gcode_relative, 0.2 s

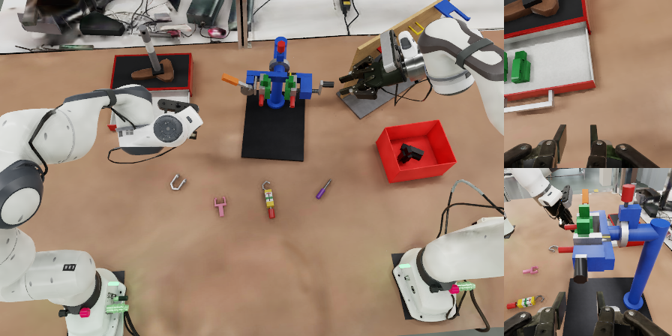R 491 -276 355, 11 83 -54, 99 -13 0, 39. L 483 248 142, 46 9 -88, -13 -98 -17, 30. Camera -164 24 1267, 41 -2 -91, -6 -100 -1

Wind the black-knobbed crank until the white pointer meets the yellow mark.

T1 G91 G1 X0.0 Y0.0 Z0.0 A0.0 B0.0 C0.0 S37.9
T2 G91 G1 X5.0 Y26.6 Z-12.5 A-1.7 B1.4 C1.4 S29.6
